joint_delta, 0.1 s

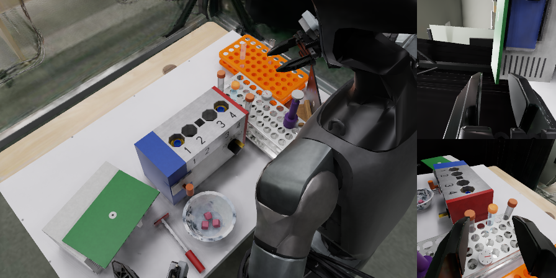R joints -19 -59 21 18 51 -22 64, 267 -163 189, 40 89 -24, 91 -41 -1, 45. L joints 17 45 3 45 56 -36 65, 153 360 106, 100 5 -2, -2 -5 -100, 27. Camera -75 345 773, 41 -36 -84, -66 -75 0

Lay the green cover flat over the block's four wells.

R500500500500500500500501 L458485476569546523567499
